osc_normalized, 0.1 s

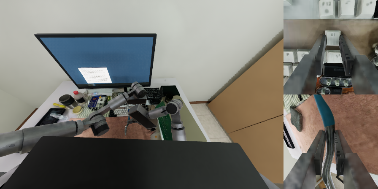R 350 80 152, 8 68 -73, -25 -69 -68, 10. L 553 46 17, 11 0 -99, 9 -100 1, 16. Base. Head 0 50. Camera 145 -3 666, 66 1 -75, 3 -100 1

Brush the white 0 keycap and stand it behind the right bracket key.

[0.000, 0.000, 0.000, 0.000, 0.000, 0.000, 1.00, 0.002, 0.000, -0.003, 0.002, -0.004, -0.003, 1.00, 0.000, 0.000, 0.000, 0.000, 0.000]
